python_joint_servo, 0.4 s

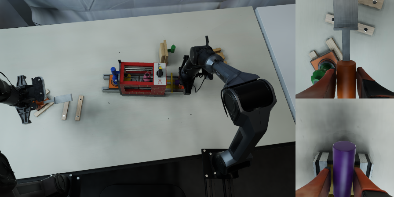R joints 10 112 -66 10 49 102, 341 -216 47, 1 11 -99, -99 16 0, 22. L joints 23 93 -59 -10 58 106, 296 348 127, 12 -11 -99, -99 -9 -11, 22. Camera 6 -2 869, 32 -7 -94, -14 -99 2
right.servo_j([0.170, 1.954, -1.157, 0.182, 0.857, 1.776])
right.gripper.move(0.022)
left.servo_j([0.403, 1.620, -1.038, -0.176, 1.008, 1.847])
left.gripper.move(0.022)

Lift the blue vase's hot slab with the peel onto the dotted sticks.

right.gripper.move(0.011)
left.servo_j([0.231, 1.837, -1.251, -0.177, 1.060, 1.818])
left.gripper.move(0.011)
